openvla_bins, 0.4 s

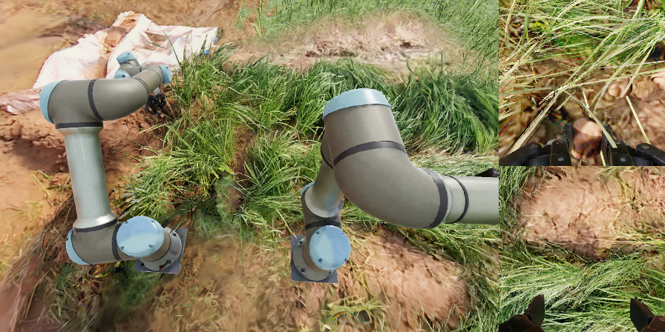R 690 85 720, -2 48 88, -95 -28 14, 87. L -458 -269 1300, 26 66 70, -53 71 -47, 32. Camera 1142, 1 -48 -88

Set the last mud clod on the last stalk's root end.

128 128 128 128 128 128 255 157 160 142 128 128 128 0
